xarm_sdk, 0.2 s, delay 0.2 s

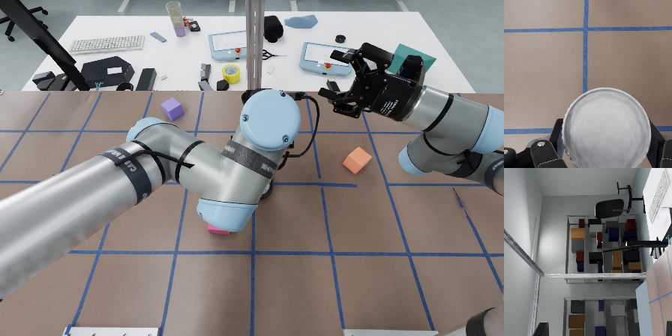R 607 -150 426, 49 87 0, -1 0 -100, 87. L 540 -20 256, 50 -1 -87, -1 -100 0, 62. Camera 201 0 734, 49 0 -87, 1 -100 0
right.set_servo_cartesian([606.8, -149.6, 426.3, -90.1, 0.5, -29.6])
right.set_gripper_position(848)
left.set_servo_cartesian([539.7, -20.5, 256.1, 179.9, -29.7, -0.4])
left.set_gripper_position(604)

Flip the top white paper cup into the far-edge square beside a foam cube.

right.set_servo_cartesian([606.9, -149.7, 426.1, -90.1, 0.5, -29.6])
left.set_servo_cartesian([533.0, -16.9, 361.7, 179.9, -29.7, -0.4])
left.set_gripper_position(598)
